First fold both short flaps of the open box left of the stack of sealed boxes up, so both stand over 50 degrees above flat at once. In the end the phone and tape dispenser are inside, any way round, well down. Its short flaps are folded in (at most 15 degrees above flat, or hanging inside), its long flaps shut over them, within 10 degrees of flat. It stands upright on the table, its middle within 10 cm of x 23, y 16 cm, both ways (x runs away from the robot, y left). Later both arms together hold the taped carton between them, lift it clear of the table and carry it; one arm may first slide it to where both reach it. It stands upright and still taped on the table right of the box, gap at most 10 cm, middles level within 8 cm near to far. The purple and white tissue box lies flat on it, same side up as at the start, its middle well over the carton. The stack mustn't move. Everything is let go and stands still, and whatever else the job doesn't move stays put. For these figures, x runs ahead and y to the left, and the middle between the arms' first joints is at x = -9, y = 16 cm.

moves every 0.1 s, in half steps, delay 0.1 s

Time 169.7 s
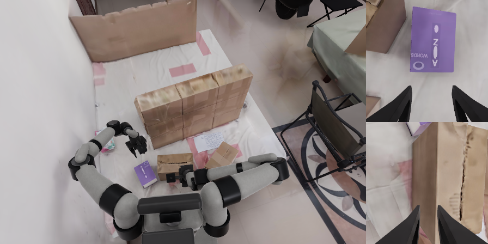C558 R488764335461586533490461591018e577682316 L429772366507589454418479447045e403683318

R433502490501486494494e439552575 L482552500492506505500e533532533
R434502494503488492500 L498522496e527502518
R432502494503488492500 L506496504
R428502492501486494500 L505488512
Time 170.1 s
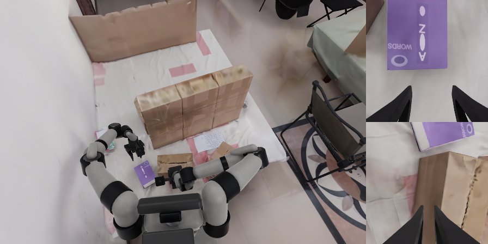C558 R477765333464589529480463591012e566691329 L426780365503586449417474451045e407689323

R433502490501486492500 L502498502
R432500492503488492500
R431502490501488494495 Le513492507
R430502492501486494495 Le517490510
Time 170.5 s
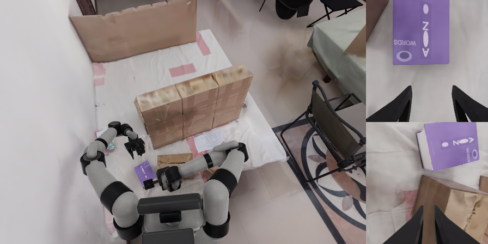C558 R463767331468591525468465588008e548701339 L426779366504587450417476450045e408687323

R422512491501484490492
R415524487499482486500e392510521 L503494508
R441546491501488494500
R472564498
